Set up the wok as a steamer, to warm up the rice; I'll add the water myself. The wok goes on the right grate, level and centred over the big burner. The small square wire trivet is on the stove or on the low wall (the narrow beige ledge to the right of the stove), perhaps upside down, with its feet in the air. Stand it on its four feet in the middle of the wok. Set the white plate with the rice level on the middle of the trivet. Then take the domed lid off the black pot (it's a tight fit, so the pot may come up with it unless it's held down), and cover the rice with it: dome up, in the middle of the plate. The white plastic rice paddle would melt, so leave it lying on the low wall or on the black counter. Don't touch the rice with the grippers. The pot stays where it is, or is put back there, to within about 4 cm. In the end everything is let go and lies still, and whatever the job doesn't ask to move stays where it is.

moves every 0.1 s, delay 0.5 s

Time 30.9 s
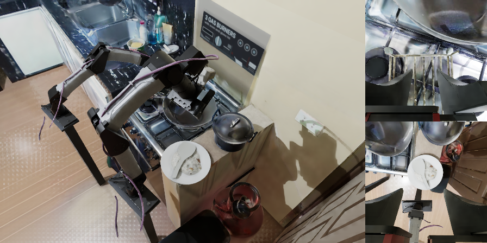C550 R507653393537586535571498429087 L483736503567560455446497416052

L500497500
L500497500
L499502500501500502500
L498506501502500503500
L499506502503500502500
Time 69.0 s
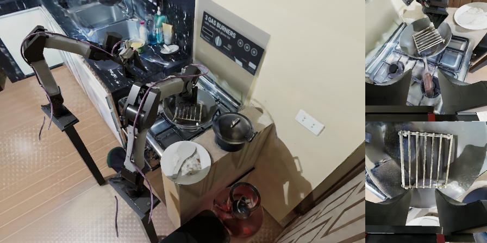C550 R504708450508586550599496490050 L452685481588528462456522413056

R496499453494506500500 L499504477511510493500
R499496464496505499500 L500503482509508494500
R498496464496504499500 L500504482509508494500
R497499460495504500500 L501504481509508493500
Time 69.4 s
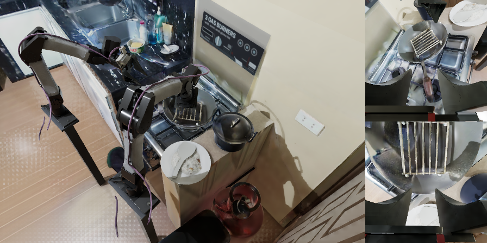C550 R504704442509587548599497486050 L452686476587527459451532419056

R495500453494505501500 L501505477510509493500
R498498463496504500500 L501505482509508494500
R497498464496503500500 L502509482509508495500
R495500460495503500500 L504512482510508494500
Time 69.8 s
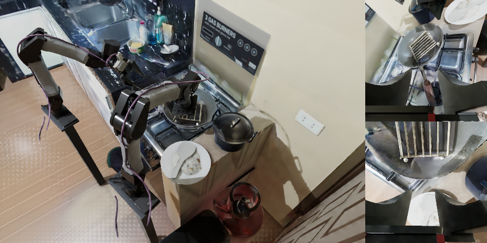C550 R502705430510590542598498481050 L452687470585526454447543427056

R494502454494504501500 L505517478510509495500
R496500463495503499500 L504519483508507497500
R497500464495503499495 L505522483508507498500
R495501460494503500495 L506523482509507497500
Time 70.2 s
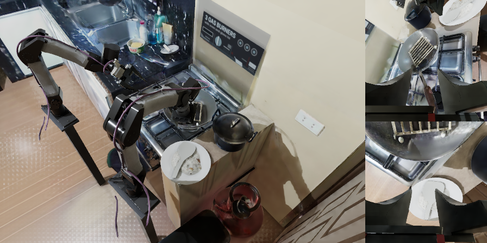C550 R500706417509593536597500475050 L452688463582524449445554437056

R494502453494504501500 L508523478511508496495
R496500465495503500500 L506521484509506498495
R496501465495502500500 L508520484509506496495
R495503461495502500500 L511518483510507494500
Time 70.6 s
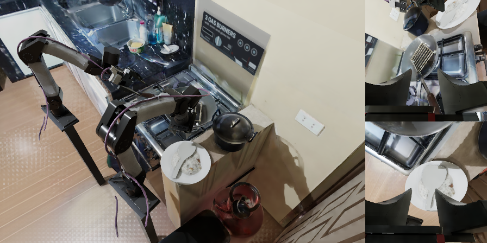C550 R497707405509595530596501471048 L453689457580523444444564447056

R493504453494503501500 L512521478512508494500
R496501468496501499500 L509518485509505497500
R496508471496500499500 L513515483510506494500
R494517468496500500500 L518514479512508491500
